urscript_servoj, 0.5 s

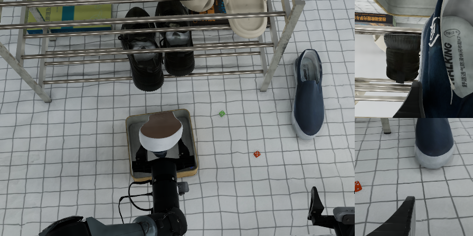R joints -1 1 1 -3 26 4, 168 -303 115, 92 0 -40, -1 -100 -1, 100. L joints -68 96 -34 96 65 30, 297 111 136, 95 7 -30, -9 100 -3, 72. Camera 12 74 1013, 36 0 -93, -1 -100 0
servoj([-0.0161, 0.0205, 0.0200, -0.0441, 0.4619, 0.0668]) # right
rq_move(0) # right
servoj([-1.1947, 1.6814, -0.5894, 1.6717, 1.1422, 0.5281]) # left
rq_move(70) # left

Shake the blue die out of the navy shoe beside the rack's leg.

servoj([-1.2161, 1.7152, -0.6234, 1.6682, 1.1533, 0.7268]) # left
rq_move(121) # left
